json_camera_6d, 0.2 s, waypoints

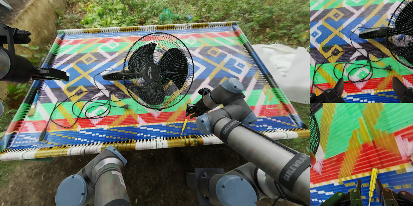R 212 78 726, -35 49 80, 90 42 14, 30. L -369 -91 440, 0 0 100, 100 2 0, 88. Camera 754, 0 -48 -88
{"right": {"position": [0.212, 0.078, 0.726], "rotation": [0.271, -0.763, 0.586, 0.896, 0.423, 0.137], "gripper": 0.030}, "left": {"position": [-0.369, -0.091, 0.440], "rotation": [0.020, -1.000, -0.001, 1.000, 0.020, 0.000], "gripper": 0.088}}

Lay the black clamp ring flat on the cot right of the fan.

{"right": {"position": [0.239, 0.011, 0.703], "rotation": [0.121, -0.865, 0.487, 0.856, 0.339, 0.390], "gripper": 0.030}, "left": {"position": [-0.369, -0.091, 0.440], "rotation": [0.020, -1.000, -0.001, 1.000, 0.020, 0.000], "gripper": 0.088}}
